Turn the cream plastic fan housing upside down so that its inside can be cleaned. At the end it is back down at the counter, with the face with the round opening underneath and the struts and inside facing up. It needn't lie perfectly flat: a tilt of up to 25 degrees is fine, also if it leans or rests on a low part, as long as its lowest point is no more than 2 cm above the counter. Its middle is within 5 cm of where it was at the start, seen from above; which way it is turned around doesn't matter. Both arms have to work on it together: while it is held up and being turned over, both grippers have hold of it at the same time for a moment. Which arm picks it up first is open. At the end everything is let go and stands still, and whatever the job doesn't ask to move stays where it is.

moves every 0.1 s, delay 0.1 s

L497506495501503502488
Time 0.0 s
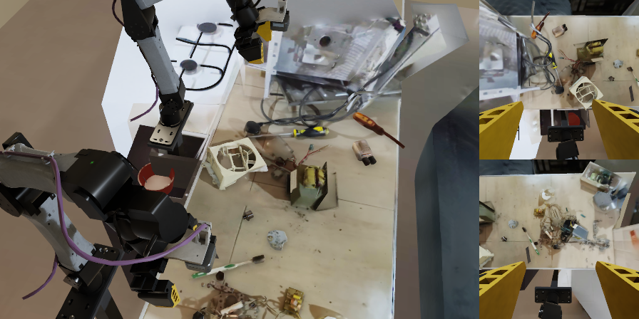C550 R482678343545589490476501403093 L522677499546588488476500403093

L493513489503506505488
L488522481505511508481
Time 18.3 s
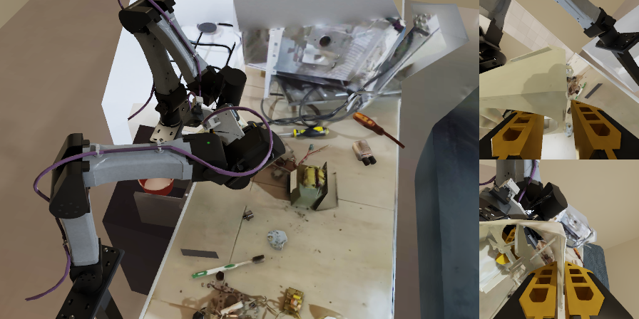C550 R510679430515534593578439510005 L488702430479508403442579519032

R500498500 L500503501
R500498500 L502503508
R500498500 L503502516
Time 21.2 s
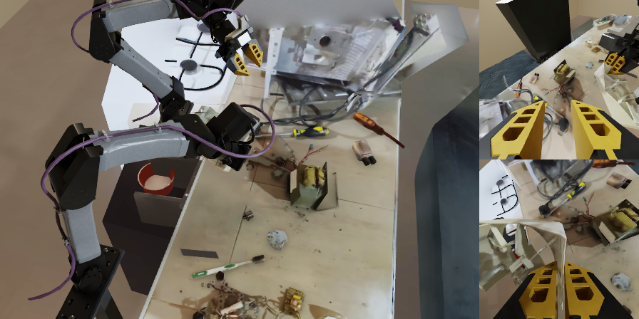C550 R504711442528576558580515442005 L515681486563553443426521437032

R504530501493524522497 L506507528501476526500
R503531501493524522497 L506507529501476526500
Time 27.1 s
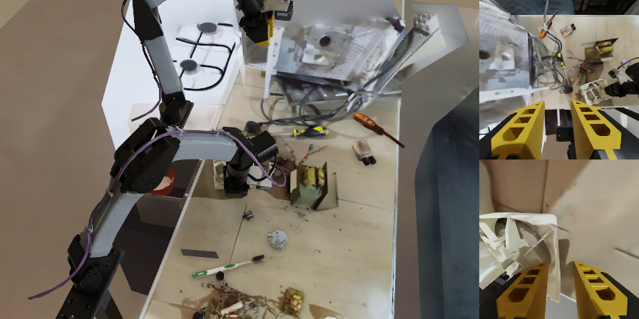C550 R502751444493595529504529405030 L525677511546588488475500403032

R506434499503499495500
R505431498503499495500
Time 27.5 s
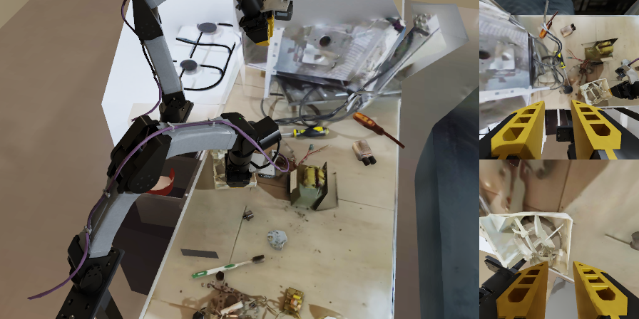C550 R503739445494595530504530405030 L525677511546588488475500403032

R501476496502499497500
R503479498502499497500
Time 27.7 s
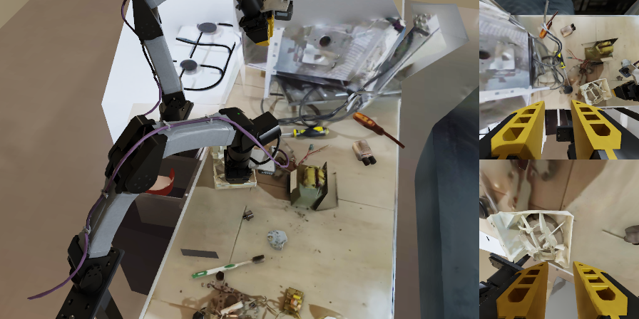C550 R502736444493595530504530405030 L525677511546588488475500403032

R505479499503499496500
R506479500503499495500
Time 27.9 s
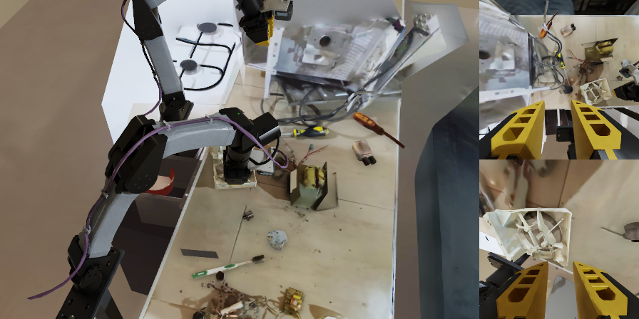C550 R502736444492595529504529404030 L525677511546588488475500403032

R507481501503499495500
R505484501503499495500
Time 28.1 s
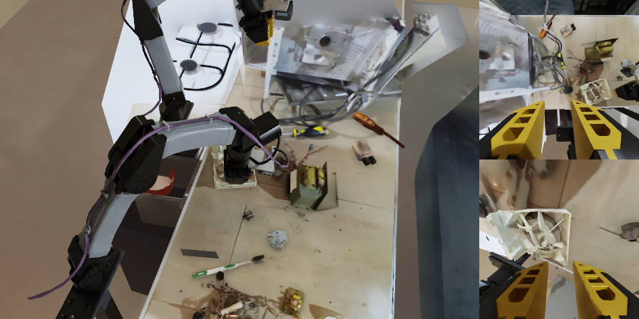C550 R502734443493595529504530405030 L525677511546588488475500403032

R503489502502499497500
R501496501
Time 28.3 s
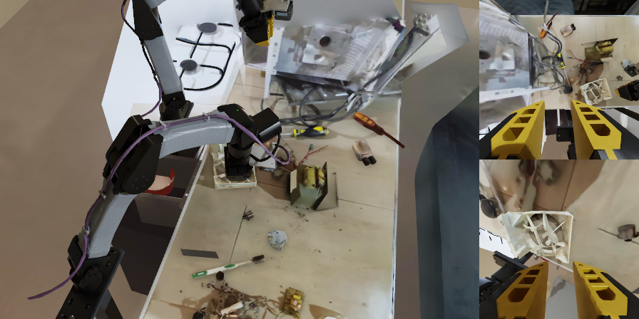C550 R503731444496595531505531405030 L525677511546588488475500403032

hold
R500504500
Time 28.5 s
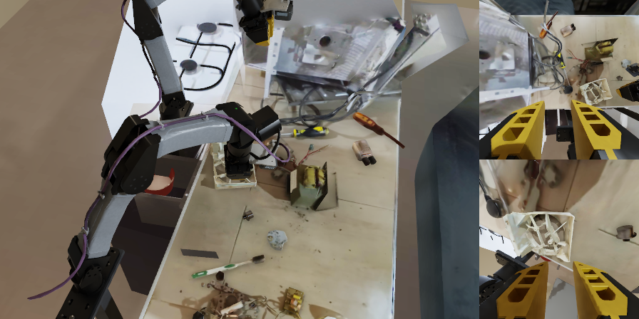C550 R504730444497595532506532405030 L525677511546588488475500403032

R500504500
R500504500
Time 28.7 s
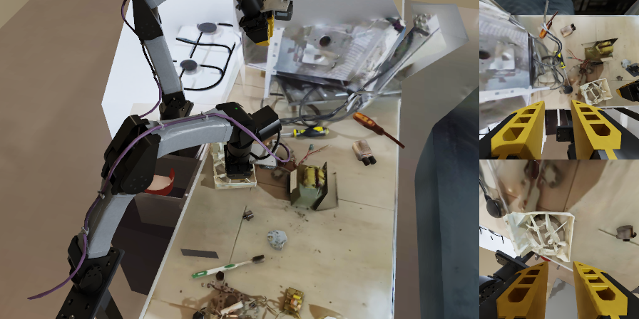C550 R504730444497595532506532405030 L525677511546588488475500403032

R500503500
R500503500
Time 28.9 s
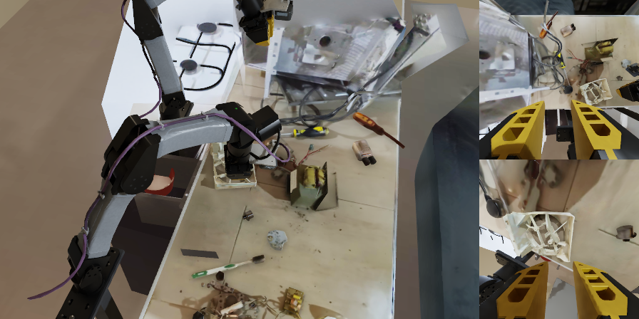C550 R504730444497595532506532405030 L525677511546588488475500403032

R500503500
R500503500
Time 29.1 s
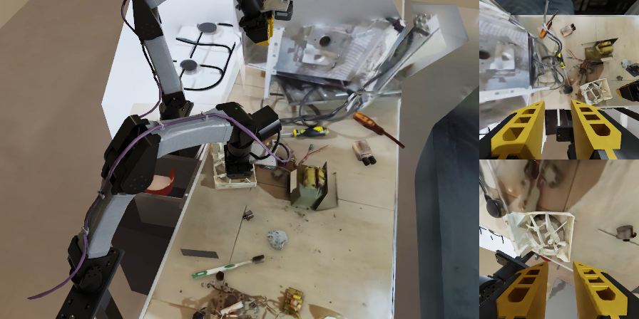C550 R504730444497595532506532405030 L525677511546588488475500403032

R500503500
R500503500
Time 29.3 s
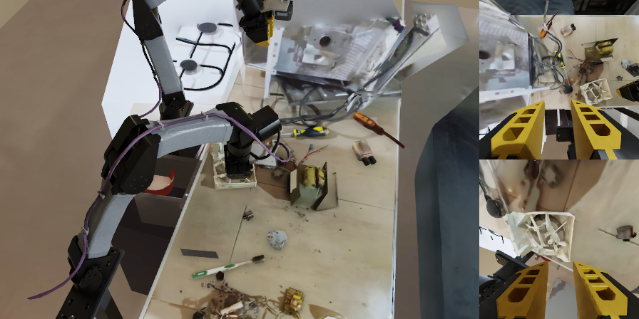C550 R504730444497595532506532405030 L525677511546588488475500403032

R500503500
R500503500
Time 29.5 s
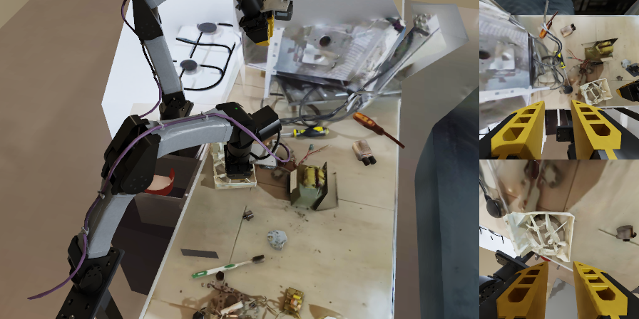C550 R504730444497595532506532405030 L525677511546588488475500403032

R500503500
R500503500
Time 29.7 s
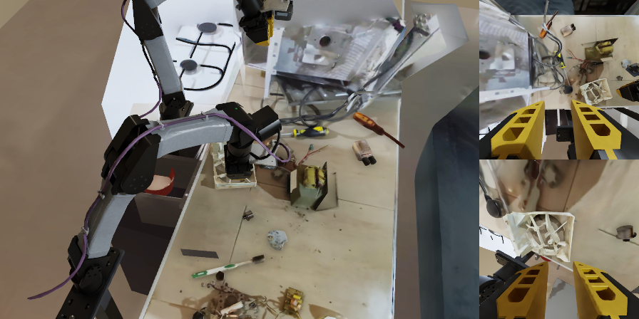C550 R504730444497595532506532405030 L525677511546588488475500403032

R500503500
R500503500
R500503500
R500503500
R500503500
done
